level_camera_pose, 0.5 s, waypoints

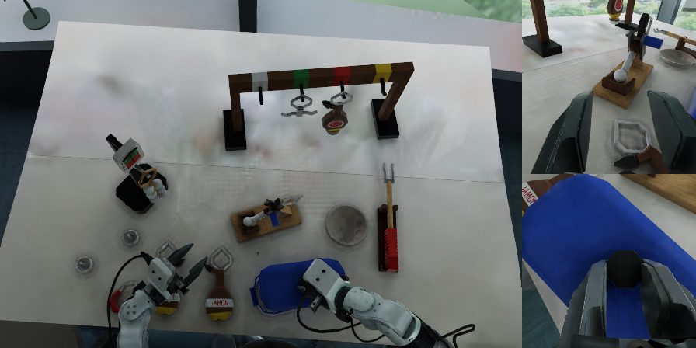R 103 1022 155, -59 71 38, 59 7 80, 24. L -131 1026 217, 68 11 73, 73 -9 -67, 40. Camera 1132, 1 93 37, 100 -1 0
R526756289441571538559507580024 L467756304568511573573491433040

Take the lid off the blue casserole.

R543747288440558554572511568010 L473756307572520567564520425035
